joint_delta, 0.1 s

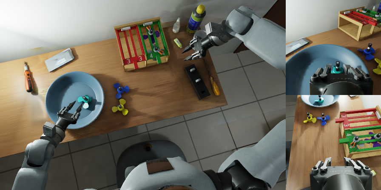R joints -122 -43 63 83 66 -3 -57, 514 -231 207, 5 53 -85, 100 -8 0, 36. L joints 122 -31 -59 -120 -49 20 16, 412 309 104, 71 -41 -57, -50 -87 0, 35. Camera 160 34 1109, 22 -4 -97, -19 -98 0

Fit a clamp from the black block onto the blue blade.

R463540476474449611466501 L521488465486499511514501
